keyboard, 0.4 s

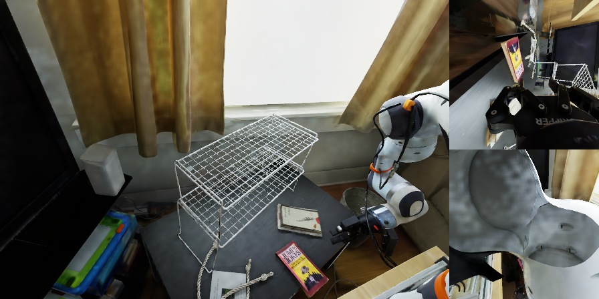R 461 740 443, -90 39 -20, -39 -92 -6, 69. Camera 868, 4 62 79, 100 -7 0

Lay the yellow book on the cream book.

> d5 f11 s33 q4 j2 x5
